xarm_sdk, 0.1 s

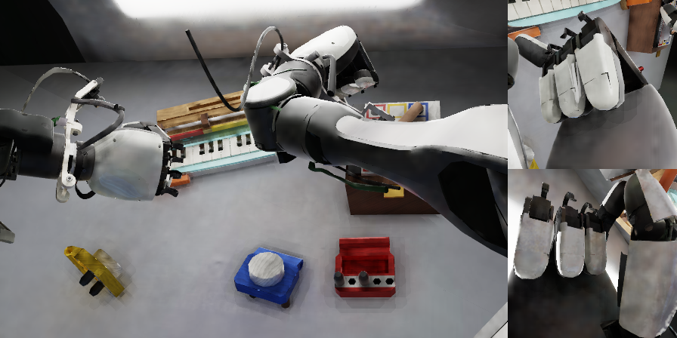R 556 -78 85, 7 25 -97, -100 0 -7, 0, tips 40 86 64, 41 60 70, 22 76 5, 36 77 -8, 48 76 -26. L 485 203 66, 23 20 -95, 9 -98 -18, 0, tips 37 -79 60, 36 -51 62, 23 -70 6, 37 -68 -8, 51 -65 -21. Camera 6 -211 719, 56 29 -77, 20 -96 -22
right.set_servo_cartesian([555.9, -78.2, 84.6, -175.6, 14.3, -88.7])
right.set_gripper_position(3)
right.move_thumb(39.9, 85.7, 63.8)
right.move_index(41.3, 60.3, 69.9)
right.move_middle(22.4, 76.3, 5.4)
right.move_ring(35.6, 77.0, -7.9)
right.move_little(47.9, 75.8, -25.9)
left.set_servo_cartesian([485.5, 202.6, 66.3, -169.3, -14.3, 2.8])
left.set_gripper_position(0)
left.move_thumb(36.7, -79.0, 59.9)
left.move_index(36.1, -51.3, 62.1)
left.move_middle(23.1, -69.9, 5.6)
left.move_ring(37.4, -68.1, -8.4)
left.move_little(50.8, -65.4, -21.2)

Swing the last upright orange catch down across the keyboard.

right.set_servo_cartesian([554.9, -77.1, 76.0, -175.8, 14.1, -88.5])
right.set_gripper_position(0)
right.move_thumb(39.9, 85.7, 63.7)
right.move_index(41.4, 60.2, 70.0)
left.set_servo_cartesian([485.6, 202.5, 66.1, -169.3, -14.4, 2.9])
left.move_thumb(36.9, -79.2, 59.8)
left.move_index(36.1, -50.9, 62.3)
